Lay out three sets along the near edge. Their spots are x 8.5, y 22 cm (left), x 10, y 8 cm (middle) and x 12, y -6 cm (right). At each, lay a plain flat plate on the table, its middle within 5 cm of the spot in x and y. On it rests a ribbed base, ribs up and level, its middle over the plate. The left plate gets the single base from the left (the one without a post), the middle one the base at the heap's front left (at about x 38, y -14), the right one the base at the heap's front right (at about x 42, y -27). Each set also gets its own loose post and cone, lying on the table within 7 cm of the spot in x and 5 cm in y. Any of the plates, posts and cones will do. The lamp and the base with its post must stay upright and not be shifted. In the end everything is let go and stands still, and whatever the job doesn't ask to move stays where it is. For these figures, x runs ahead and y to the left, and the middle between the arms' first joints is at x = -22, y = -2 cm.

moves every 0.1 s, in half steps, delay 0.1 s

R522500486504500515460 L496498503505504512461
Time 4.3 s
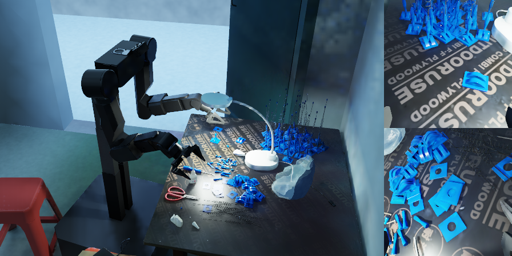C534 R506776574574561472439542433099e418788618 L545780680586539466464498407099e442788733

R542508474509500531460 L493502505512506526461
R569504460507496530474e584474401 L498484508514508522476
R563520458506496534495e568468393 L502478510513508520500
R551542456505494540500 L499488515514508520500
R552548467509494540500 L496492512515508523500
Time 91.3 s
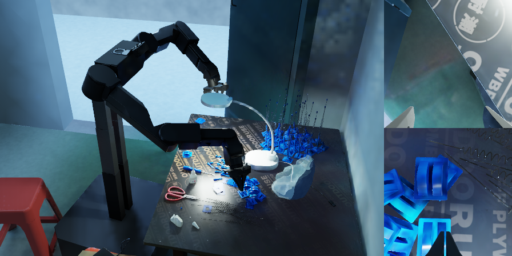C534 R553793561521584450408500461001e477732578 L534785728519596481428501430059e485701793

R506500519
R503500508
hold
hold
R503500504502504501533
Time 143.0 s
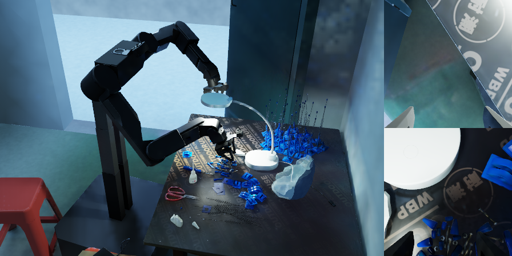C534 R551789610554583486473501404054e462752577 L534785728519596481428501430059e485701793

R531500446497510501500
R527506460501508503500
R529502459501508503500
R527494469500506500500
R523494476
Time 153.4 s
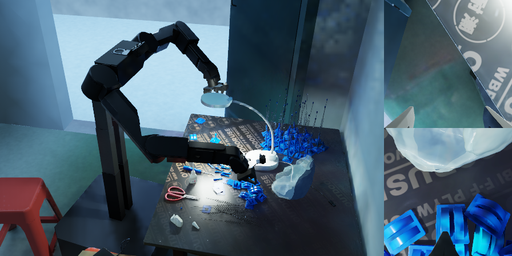C534 R569790569559581496494500400000e464737565 L534785728519596481428501430059e485701793

hold
R500500504
hold
R504500500500494500537
R507500495500490500537
R510502485499498502528
R510506489499502502508
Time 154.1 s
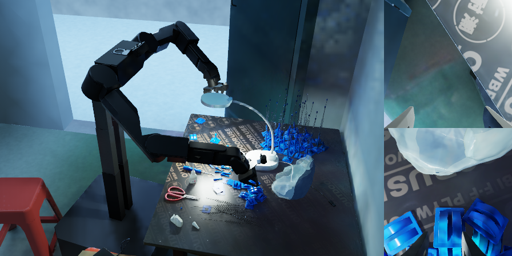C534 R570790567559581498497500400035e465735565 L534785728519596481428501430059e485701793

R508516502
R508520515
R505518516
R504516511
R505516509
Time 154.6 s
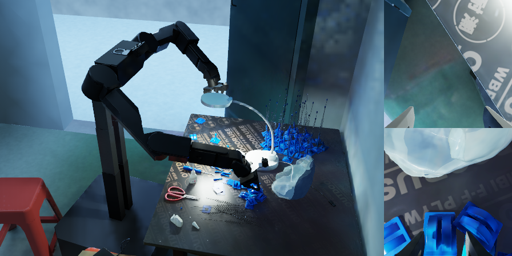C534 R571793566559581498496500400035e467734566 L534785728519596481428501430059e485701793

R503514508
R504510511
R504508511
R504506511
R501506512
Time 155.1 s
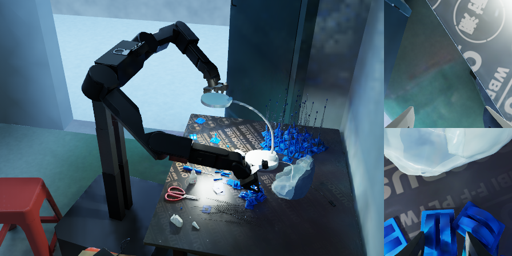C534 R571795566559581498496501400035e468735567 L534785728519596481428501430059e485701793

R501504512
R501504512
R503504513
R503504513
R502504510
R500504504
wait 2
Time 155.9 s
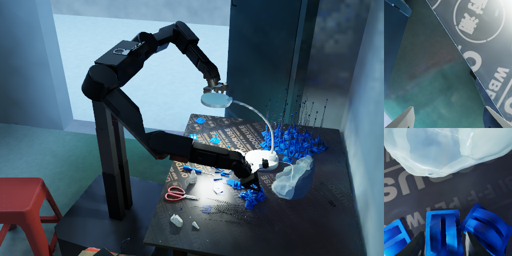C534 R571795567559581499497500400035e468735568 L534785728519596481428501430059e485701793

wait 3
R500500500500500500481
R500500500500500500481
R500500500500500500491
hold
hold
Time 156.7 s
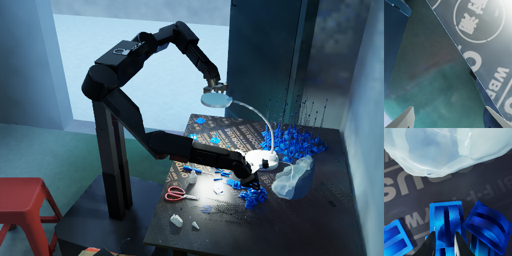C534 R571795567559581498497500400016e468735568 L534785728519596481428501430059e485701793

hold
hold
hold
hold
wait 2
R500494500500500500516
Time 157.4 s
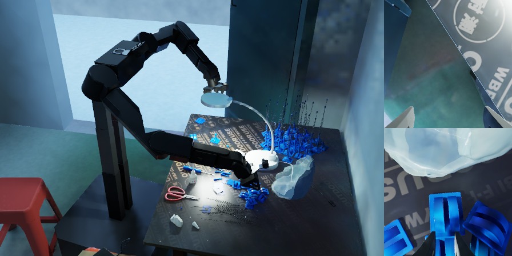C534 R571795567559581498497500400016e468734568 L534785728519596481428501430059e485701793

R500486500500500500516
R511486501499492497508
R522486500501486494500
R523490485499492497500
R514496485
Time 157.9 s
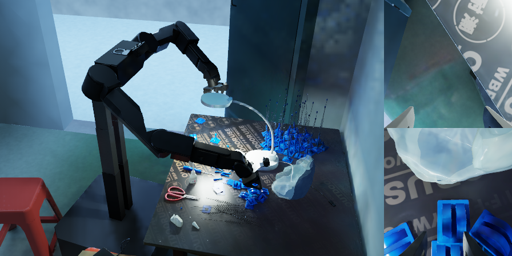C534 R574793568560580504505501400031e471732569 L534785728519596481428501430059e485701793

R511502492
R512504499
R515500501
R515496501
R511498496
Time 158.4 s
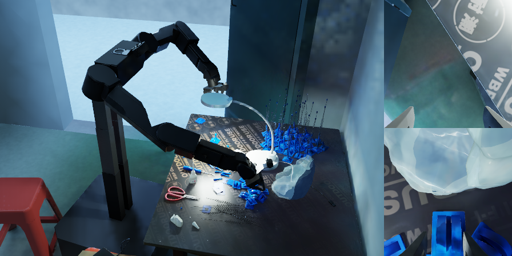C534 R577794568560580504505501400031e476728574 L534785728519596481428501430059e485701793

R504502495
R503500495
R502498496
R504494500
R505492503
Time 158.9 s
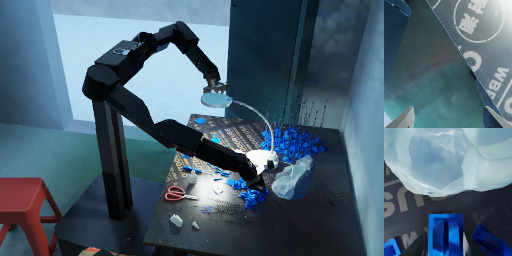C534 R577796567559580503504501400031e478726577 L534785728519596481428501430059e485701793

R505492503
R505492503
R503494504
hold
hold
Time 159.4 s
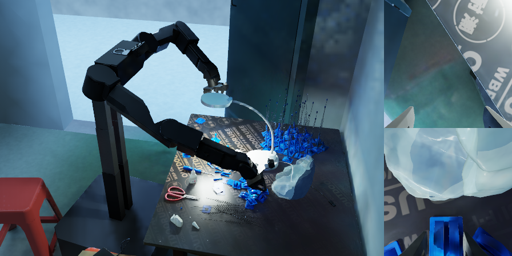C534 R578794567560580503504500400031e478726577 L534785728519596481428501430059e485701793

hold
R497502496
hold
hold
hold
hold
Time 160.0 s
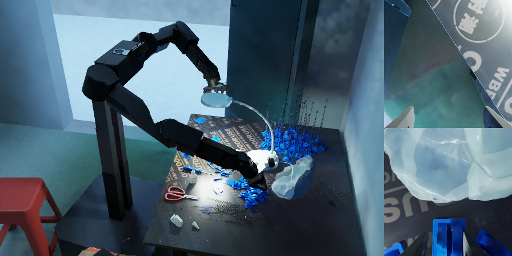C534 R578794568560580503505500400031e478726577 L534785728519596481428501430059e485701793

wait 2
R499502497499500497500
R496504494500500496500
R495512493
R487524485
R488524483
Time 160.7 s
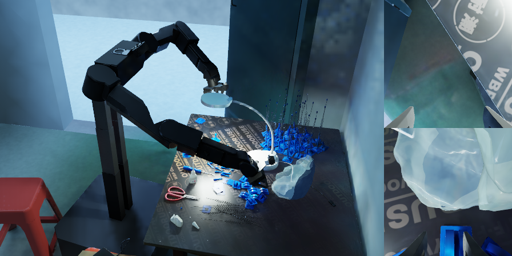C534 R579793569563577505506501400031e478726576 L534785728519596481428501430059e485701793

R490524488
R491524487
R496516498
R496514507
R498508504
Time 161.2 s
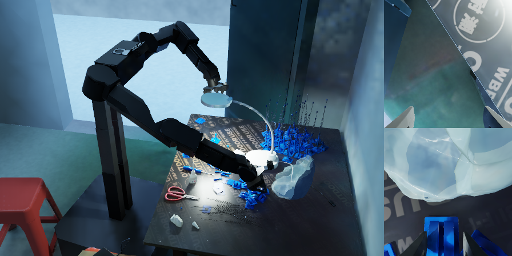C534 R578796566563578503505501400031e479726577 L534785728519596481428501430059e485701793

R499504502
R497506501
R498506504
R499506502
R498506504
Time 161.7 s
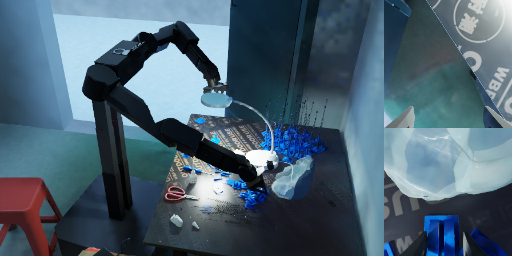C534 R578796566562578503505500400031e479726578 L534785728519596481428501430059e485701793

R499504502e498504499
hold
R505496509508504497500
R500500504
R500502504
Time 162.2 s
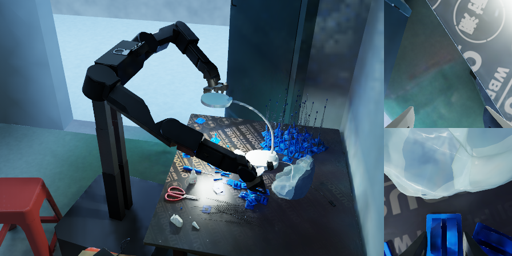C534 R577797566562579502504499400031e479726578 L534785728519596481428501430059e485701793

Re501496498
R499496493
R497500492
R502496496
hold
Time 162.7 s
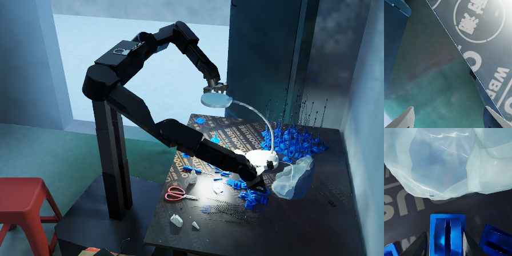C534 R578797568562578503505500400031e479727578 L534785728519596481428501430059e485701793

R496502489
R496504494
hold
hold
hold
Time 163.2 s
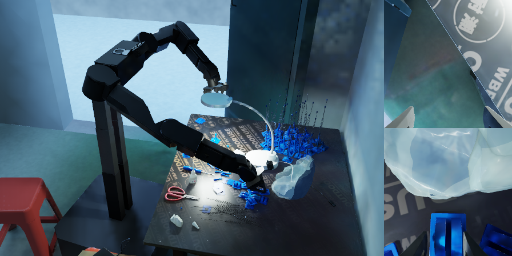C534 R577797567562579503505500400031e479727578 L534785728519596481428501430059e485701793

hold
hold
hold
R498500499500500500485
R498500499500500500485
R505496504501498498493
